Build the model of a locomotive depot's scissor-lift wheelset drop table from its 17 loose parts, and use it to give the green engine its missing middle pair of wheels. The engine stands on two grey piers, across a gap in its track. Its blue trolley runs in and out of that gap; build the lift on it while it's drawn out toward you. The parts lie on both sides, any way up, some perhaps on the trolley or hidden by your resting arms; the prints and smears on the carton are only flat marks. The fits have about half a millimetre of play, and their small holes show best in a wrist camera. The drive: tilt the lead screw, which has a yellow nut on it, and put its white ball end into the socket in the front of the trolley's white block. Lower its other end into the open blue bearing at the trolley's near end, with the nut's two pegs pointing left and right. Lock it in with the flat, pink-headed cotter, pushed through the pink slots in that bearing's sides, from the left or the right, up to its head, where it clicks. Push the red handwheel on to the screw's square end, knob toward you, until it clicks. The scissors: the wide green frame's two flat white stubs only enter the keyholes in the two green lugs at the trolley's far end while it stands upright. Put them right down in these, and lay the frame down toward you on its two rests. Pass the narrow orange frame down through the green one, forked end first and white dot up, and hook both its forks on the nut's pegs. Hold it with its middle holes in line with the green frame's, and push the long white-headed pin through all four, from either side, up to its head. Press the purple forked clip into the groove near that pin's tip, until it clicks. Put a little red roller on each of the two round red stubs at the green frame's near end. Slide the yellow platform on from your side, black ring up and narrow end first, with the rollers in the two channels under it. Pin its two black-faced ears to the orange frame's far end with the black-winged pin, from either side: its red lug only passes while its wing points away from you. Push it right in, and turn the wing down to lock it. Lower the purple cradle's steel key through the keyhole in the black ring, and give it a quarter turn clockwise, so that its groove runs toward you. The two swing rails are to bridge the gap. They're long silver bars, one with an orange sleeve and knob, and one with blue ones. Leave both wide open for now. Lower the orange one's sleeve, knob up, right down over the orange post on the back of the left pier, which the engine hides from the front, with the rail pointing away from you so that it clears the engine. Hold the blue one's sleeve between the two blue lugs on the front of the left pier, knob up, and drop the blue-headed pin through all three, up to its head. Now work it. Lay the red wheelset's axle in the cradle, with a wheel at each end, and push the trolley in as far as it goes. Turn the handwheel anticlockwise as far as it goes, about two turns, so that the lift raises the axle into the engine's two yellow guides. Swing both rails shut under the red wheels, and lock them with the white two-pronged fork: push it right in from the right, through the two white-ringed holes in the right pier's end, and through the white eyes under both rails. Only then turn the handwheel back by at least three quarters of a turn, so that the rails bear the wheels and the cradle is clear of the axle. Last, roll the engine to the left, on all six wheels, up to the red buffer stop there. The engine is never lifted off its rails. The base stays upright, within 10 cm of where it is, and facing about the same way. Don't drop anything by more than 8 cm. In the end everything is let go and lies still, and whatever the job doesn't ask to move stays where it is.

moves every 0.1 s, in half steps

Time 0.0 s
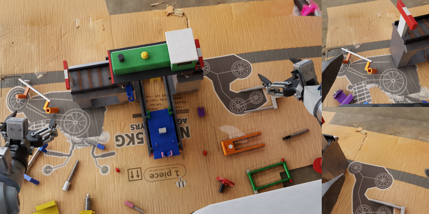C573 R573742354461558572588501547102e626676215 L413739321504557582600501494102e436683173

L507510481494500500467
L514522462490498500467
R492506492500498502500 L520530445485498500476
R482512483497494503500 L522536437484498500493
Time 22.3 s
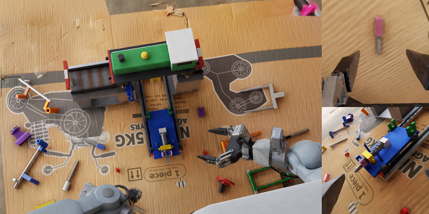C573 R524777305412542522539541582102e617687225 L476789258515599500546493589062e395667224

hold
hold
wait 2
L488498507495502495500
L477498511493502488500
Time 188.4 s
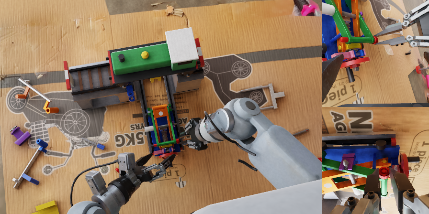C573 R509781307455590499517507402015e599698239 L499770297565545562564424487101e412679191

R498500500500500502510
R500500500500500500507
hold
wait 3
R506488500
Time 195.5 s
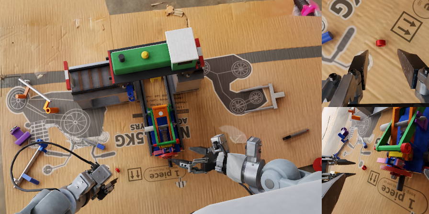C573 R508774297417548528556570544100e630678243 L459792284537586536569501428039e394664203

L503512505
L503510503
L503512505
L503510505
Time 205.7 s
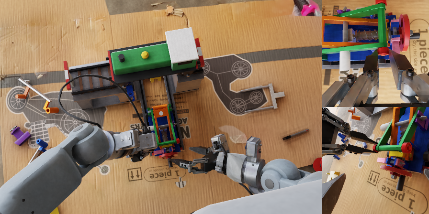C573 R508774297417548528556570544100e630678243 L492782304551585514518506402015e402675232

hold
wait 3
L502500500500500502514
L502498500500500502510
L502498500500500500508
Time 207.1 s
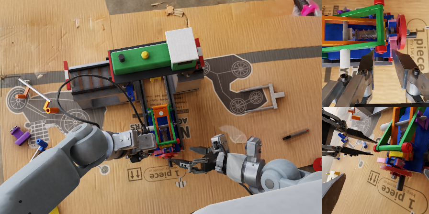C573 R508774297417548528556570544100e630678243 L490779303551585514518506402024e400673231

L468448494
L480466499
L496486501
hold
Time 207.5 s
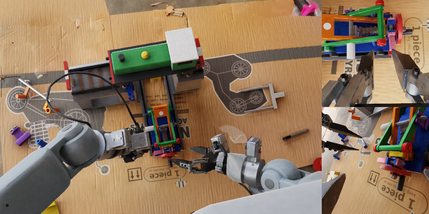C573 R508774297417548528556570544100e630678243 L487773302551585514518506402024e397669229

hold
hold
hold
L485488494500500500540
L472474487500500502540
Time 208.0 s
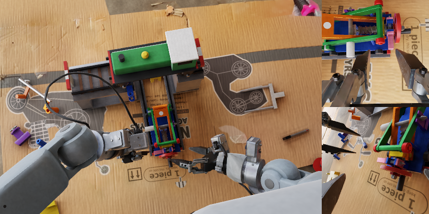C573 R508774297417548528556570544100e630678243 L485772301550585514518506402044e395667228

L454478478500498502540
L446486468498498501531
L443496465497498503520
L445500465499498504510
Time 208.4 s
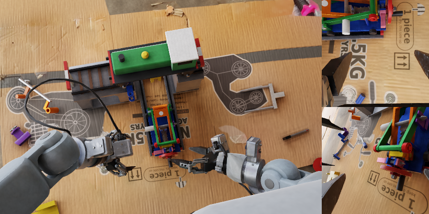C573 R508774297417548528556570544100e630678243 L474769296548586514519505402083e390660222

L443502463
L439504462497498503500
L437506464
L439504464499498504500
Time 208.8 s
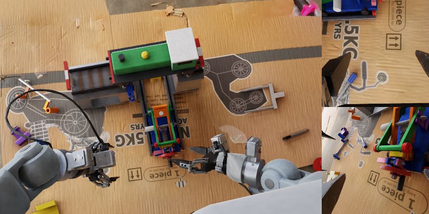C573 R508774297417548528556570544100e630678243 L462770288546588514520505402085e386652216

L436506461497496505500
L439504462
L439504464499498504500
L435508463
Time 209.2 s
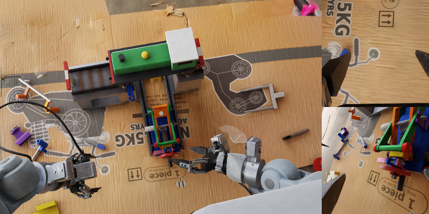C573 R508774297417548528556570544100e630678243 L450770281544589513522504402085e383644212

L437506462497498503500
L434508459495498503500
L436508459497498503500
L434508459497496505500
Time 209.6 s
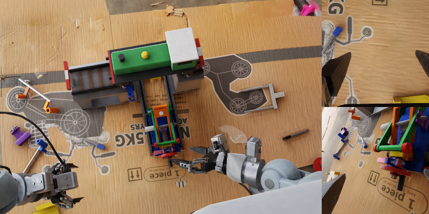C573 R508774297417548528556570544100e630678243 L437771274542590513523503403085e381637208

L435508457497496505500
L436508459
L435508457497498503500
L433508456497498505500
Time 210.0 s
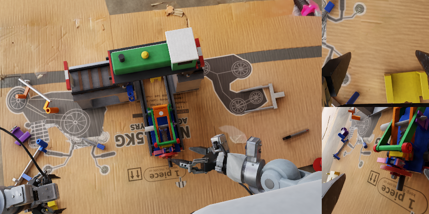C573 R508774297417548528556570544100e630678243 L425772267540591512524503403085e380630206

L435508457497498505500
L437508457497498503500
L434508459497496503500
L432508458495496505500
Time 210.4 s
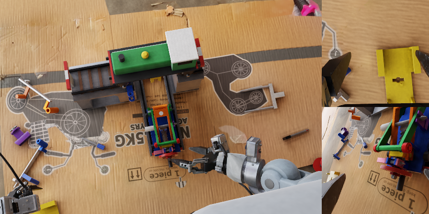C573 R508774297417548528556570544100e630678243 L412773260537592512526502403085e380626204

L435506457495498505500
L436506459
L440506460497498503500
L457506473
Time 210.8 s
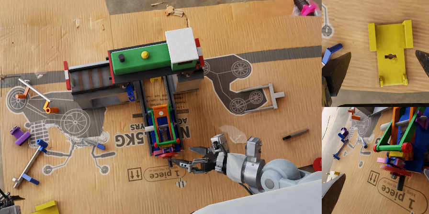C573 R508774297417548528556570544100e630678243 L401773253535593510527500404085e380623204

L468504478499498504500
L472504481
L471504476
L474504481498498501500
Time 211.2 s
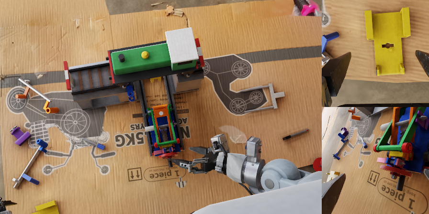C573 R508774297417548528556570544100e630678243 L396774250534593511528501404085e380622204

L479502484
L484502488
L487502486
L485502486
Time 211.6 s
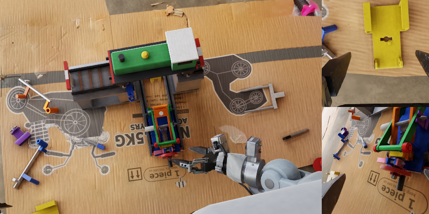C573 R508774297417548528556570544100e630678243 L393774248534594510528500404085e380622204

L485502486
L486502488498500501500
L492502492
L497502495
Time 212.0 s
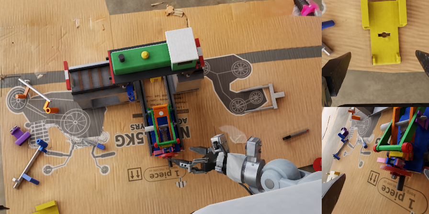C573 R508774297417548528556570544100e630678243 L391774247533594510528500404085e380622204

hold
hold
hold
L502506499500500500517
L506510500500498500517
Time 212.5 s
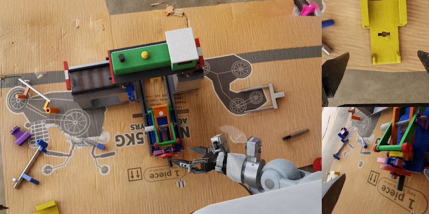C573 R508774297417548528556570544100e630678243 L391775247533594510528500404094e380622204

L510510500500498498513
L511510499
L510510500
L510510500
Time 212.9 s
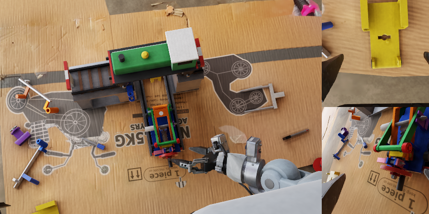C573 R508774297417548528556570544100e630678243 L393776247534594510529500404101e380624204

L510510500501500496500
L511512499
L507510498
L509510498
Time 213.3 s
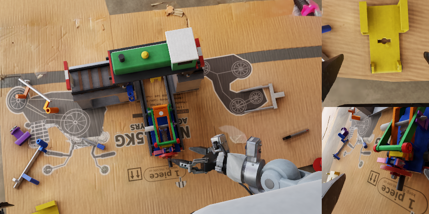C573 R508774297417548528556570544100e630678243 L394778247535593511529500404101e380626204

L510512500500500498500
L510510500
L508510500500498498500
L511510499
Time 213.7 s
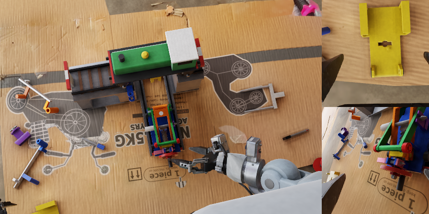C573 R508774297417548528556570544100e630678243 L396780248536593511530500405101e380628204

L511510499501500496500
L511510499
L508512500
L509510498
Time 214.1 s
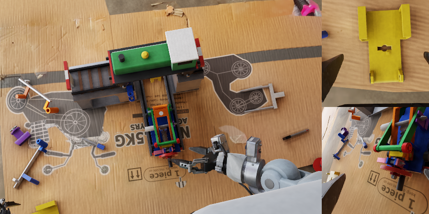C573 R508774297417548528556570544100e630678243 L398782248538592512530500404101e381630205

L511510499500498498500
L509512498501498496500
L509510498
L508510500
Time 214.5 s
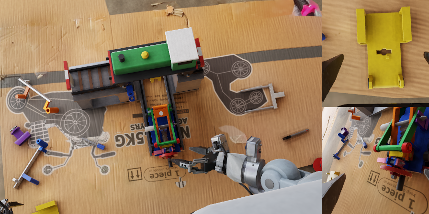C573 R508774297417548528556570544100e630678243 L399784248539591512530500405101e381632205

L510510500499500498500
L510510500
L508510502
L509510504502500499500
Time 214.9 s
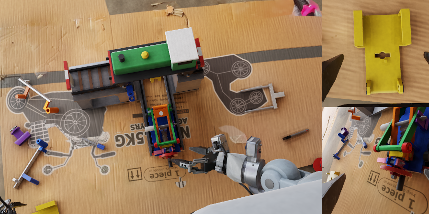C573 R508774297417548528556570544100e630678243 L401786248540591512530499405101e381634205

L509508504
L508508500501498496500
L510512500
L509512498
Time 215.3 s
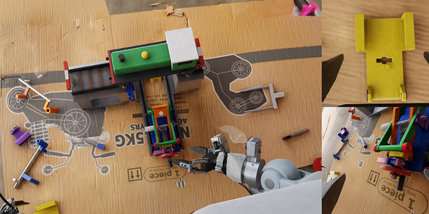C573 R508774297417548528556570544100e630678243 L403788249542590513531500405101e382636206

L511510499
L509510498500500498500
L510510500
L508510500
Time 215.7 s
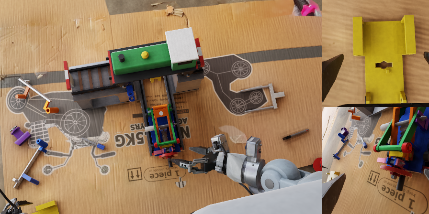C573 R508774297417548528556570544100e630678243 L405789249542590513531499405101e382638206

L510512500500500498500
L508510500
L509510498
L508510500500500498500
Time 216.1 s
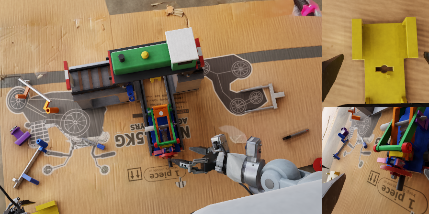C573 R508774297417548528556570544100e630678243 L406791250543589514531500405101e383640206

L511510499
L509512498
L509512498499500498500
L508510500
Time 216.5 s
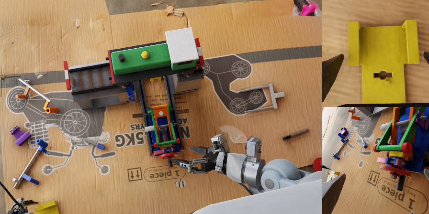C573 R508774297417548528556570544100e630678243 L408794249544589513531499405101e383643207

L506510501
L507512504502498499500
L509510504
L508510500
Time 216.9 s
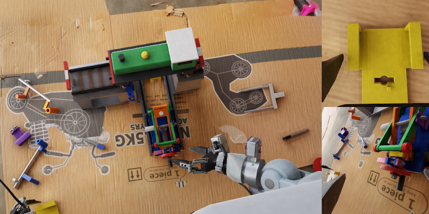C573 R508774297417548528556570544100e630678243 L409795250545588515532499405101e384645207

L508512500
L506512500
L506512500
L506512500
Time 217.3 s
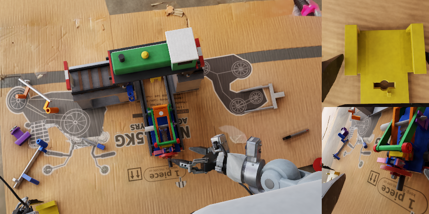C573 R508774297417548528556570544100e630678243 L410798250545588515532499405101e385647207

L506508500
hold
hold
hold
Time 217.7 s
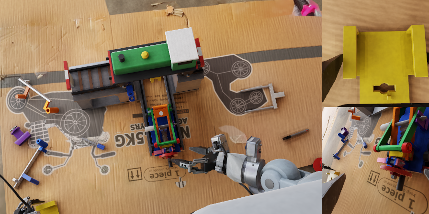C573 R508774297417548528556570544100e630678243 L411798250545588515532499405101e385647207

L500500500500500500460
L500500500500500500460
L500500500500500500460
L500500500500500500460
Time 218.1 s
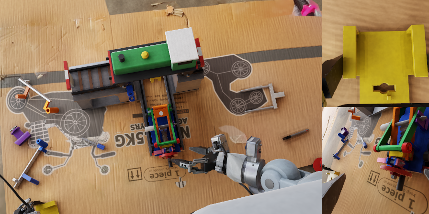C573 R508774297417548528556570544100e630678243 L411798250545588515532499405091e385647207

L500500500500500500460
L500500500500500500460
hold
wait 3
R516494512492502498475 L502480500502502499490
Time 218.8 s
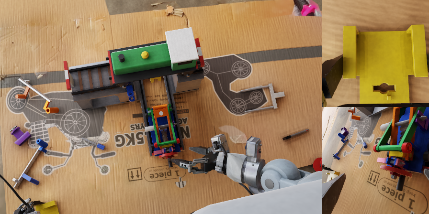C573 R508775296417549527556571543098e631677243 L411798250545588515532499405091e385646207

R532488522486502497475 L506458501505502497490
R549466543480504497482 L533440515516506494490
R557450553472504495495 L565434529528510488490
R543434552476504496500 L580446528528510486490
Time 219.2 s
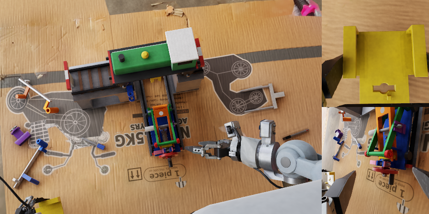C573 R519769304420556520560575528076e637670247 L418787254550583524528511405091e383639205

R521424540481504501500 L570458524525508490490
R510428525483502504500 L559466521523508491490
R507432522484500504500 L557466518523508489490
R500426523482498508500 L559466521523508489490
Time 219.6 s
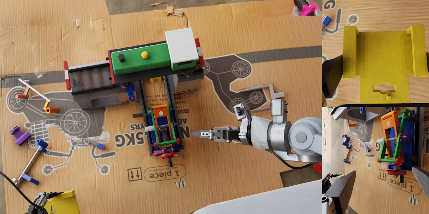C573 R521755308419557513558580516076e642662252 L430780259556575535523527406091e383638204

R498426518481498510500e520460536 L557468518521508491490
R496434517483496512500e515466541 L561466521523508491490
R491446504482492514500 L564464524525508490490
R489456503484494513500 L559468521521506489490
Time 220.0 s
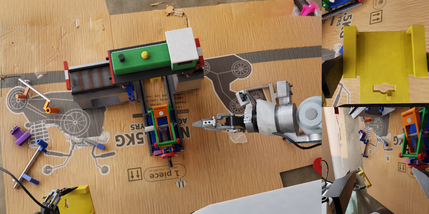C573 R520742310413550502550586506076e644657258 L441774263563565543520541411091e383639203

R487472501483494512500 L556468522521506489490
R481478495482492514500e490502539 L559464527525508490490
R480484497484494515500e489498545 L555468526523506491490
R480492489483490512500 L555466526523506491490
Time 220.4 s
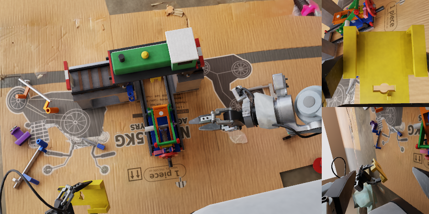C573 R516737308409541492541591498076e642658264 L452768267569553549518554418091e384643203

R475496485482490514500 L557464527525508492490
R472494489484492515500 L553468526523506491490
R477500486484492513500e480488571 L553468526523506491490e505522514
R475502485484490513500 L557466527525508490490e506526516
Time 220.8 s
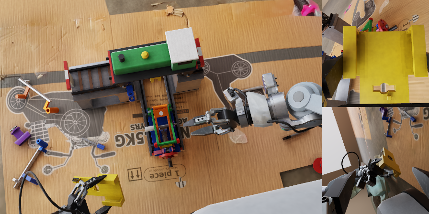C573 R511736305406529482531594489076e639658274 L464761272575539554517566427091e386648204

R479506486487490509500 L552468523523508491490
R487506493493494504500 L549468525523508491490
R499504498 L553466526525508492490
Re496482526 L550468529523506491490
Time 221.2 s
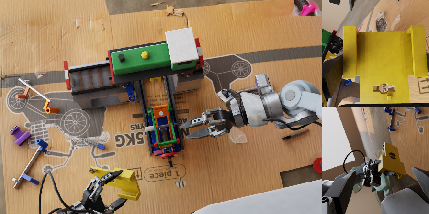C573 R509736304406525478529595486076e636658281 L475755275580526554517576438091e388654206

Re495478530 L550468529523506491490
L552466532525506492490
L548468531522506493490e512528528
L548468529525506492490e513528532
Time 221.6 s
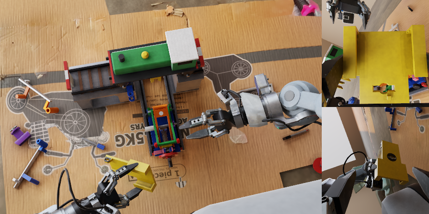C573 R509736304406525477529595486076e635656284 L486748280584512553519585451091e391661209

Re495480528 L555466526527508492490
Re492476531 L552470523521508491490
L547468526523508491490
L551468527525508492490
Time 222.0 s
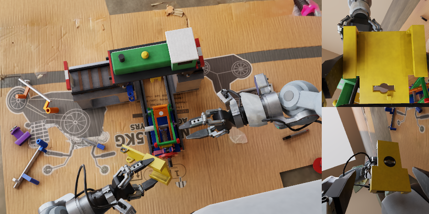C573 R509736304406525477529595486076e634653287 L497742284587498548522591464091e395668213

L549468527522506493490
Re494482525 L539472524520504495490
Re491480529 L532478522516504494490e515520531
L526480521514502495490e513516532
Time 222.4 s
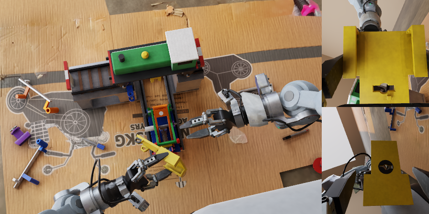C573 R509736304406525477529595486076e634651289 L505737288589488545525594475091e399673218

L521486514511504497490
L518488509509504496490
Re492484523 L510492509
Re489482526 L506494508
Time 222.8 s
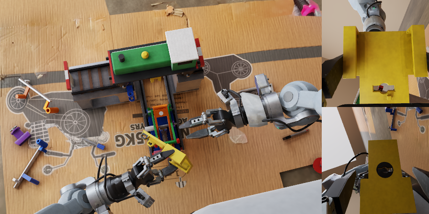C573 R509736304406525478529595485076e633650291 L509735289589484542526594479091e401675221

L509492506504500499490
L513490507507502498490
L512488509507502498490
Re491486520 L510492511507502498490
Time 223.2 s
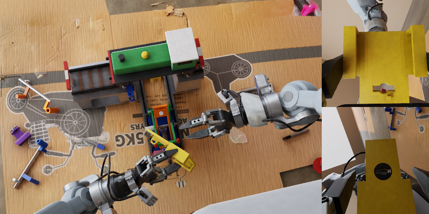C573 R509736304406525477529595485076e633649293 L511734290590482541527595483091e402676222

Re490484524 L506494508
L500496506
L497498503
L498498501
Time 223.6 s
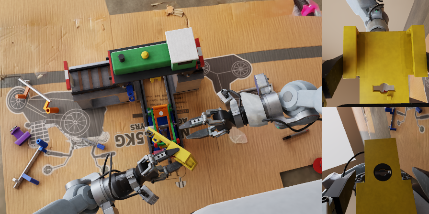C573 R509736304406525477529595486076e632648295 L512734290590481540528595484091e403677223

L500498502
L500496502
hold
hold
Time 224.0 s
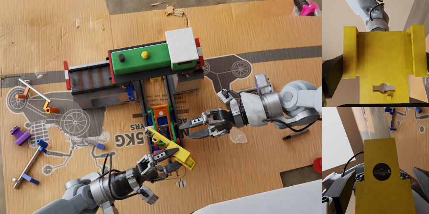C573 R509736304406525477529595486076e631647295 L512733291590480540528595484091e403677223

hold
hold
R480506497
R463510493500496502500
R471506491
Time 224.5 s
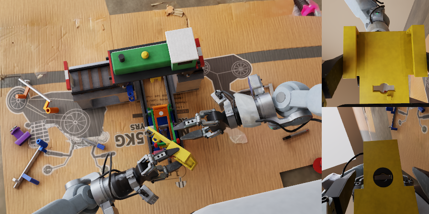C573 R504737303406524476528595486076e629649297 L512733291590480540528595484091e403677223

R479508495
R479508495e477500525
R473506493e472498530
R485504492
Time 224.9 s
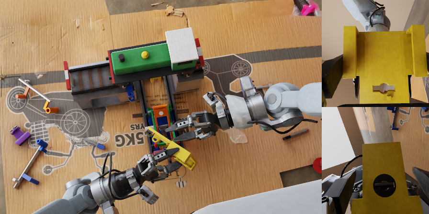C573 R500738302406524476528595486076e625650301 L512733291590480540528595484091e403677223

R489504493
R489504495500498500500
R485504494
R488506497e482498516
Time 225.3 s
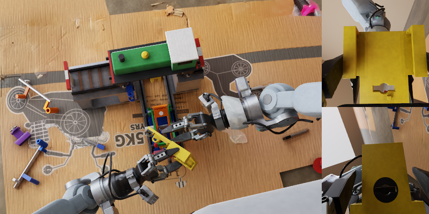C573 R497739302406524475528595486076e623651302 L512733291590480540528595484091e403677223

R489506495e481496518
R489506495
R493504496
R498502500500500500460
